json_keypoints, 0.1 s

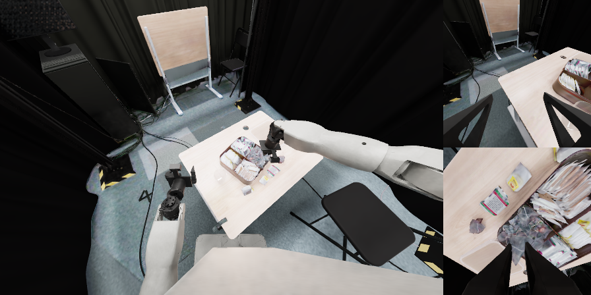R 564 -195 122, -1 0 -100, -3 100 0, 21. L 449 249 171, 93 1 -36, 2 -100 2, 89. Base. Camera 160 58 771, 57 0 -82, 0 -100 -1
{"right": {"points": [564.6, -194.1, 241.5, 564.2, -215.0, 121.6, 563.1, -174.0, 121.4]}, "left": {"points": [336.9, 247.5, 213.2, 450.2, 194.7, 171.4, 447.9, 303.6, 169.6]}, "base": [0.0, 0.0, 0.000]}

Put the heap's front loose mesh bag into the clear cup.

{"right": {"points": [553.8, -158.4, 266.2, 554.2, -177.7, 146.2, 558.2, -139.9, 146.2]}, "base": [0.0, 0.0, -0.002]}
